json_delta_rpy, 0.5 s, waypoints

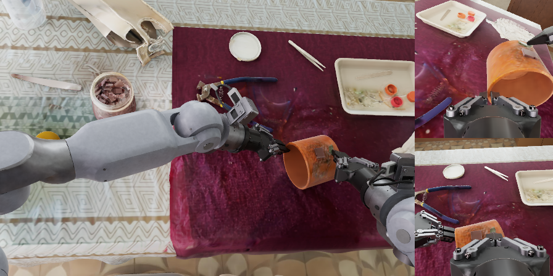R 416 -418 124, 67 1 -74, 1 -100 0, 0. L 452 -342 36, 2 -83 -56, -92 -24 31, 7. Camera 161 -6 886, 35 -15 -93, -4 -99 14

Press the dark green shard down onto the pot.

{"right": {"position": {"x": -0.1, "y": -0.7, "z": -4.3}, "rotation": {"roll": 0.0, "pitch": 0.2, "yaw": 0.0}}, "left": {"position": {"x": -0.2, "y": -0.1, "z": 0.3}, "grip": 0.04}}
